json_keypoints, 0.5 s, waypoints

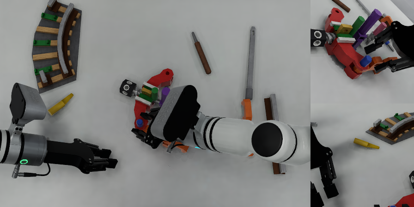R 337 39 67, 31 63 -72, 89 -45 0, 33. L 263 112 68, 3 -79 -61, -69 -46 56, 28. Camera 110 14 790, 35 0 -93, 0 -100 0
{"right": {"points": [299.5, -35.7, 152.9, 313.1, 51.2, 67.0, 360.4, 27.6, 66.9]}, "left": {"points": [260.3, 206.8, 141.1, 246.8, 101.0, 81.0, 280.0, 122.9, 54.3]}}

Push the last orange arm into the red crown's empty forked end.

{"right": {"points": [343.9, -117.2, 269.1, 319.3, -17.3, 201.9, 357.1, -41.9, 172.9]}, "left": {"points": [260.2, 206.8, 141.1, 246.5, 100.9, 81.2, 280.2, 123.1, 54.0]}}
